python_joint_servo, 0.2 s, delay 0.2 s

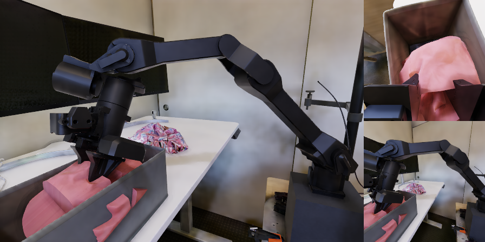R joints 33 137 132 -65 -24 -38, 412 351 115, 4 51 -86, 97 -22 -9, 23. Camera 144 519 288, 43 -87 -23, -90 -44 -3
arm.servo_j([0.577, 2.384, 2.301, -1.141, -0.415, -0.671])
arm.gripper.move(0.023)

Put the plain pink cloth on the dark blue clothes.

arm.servo_j([0.577, 2.383, 2.295, -1.136, -0.415, -0.671])
arm.gripper.move(0.041)
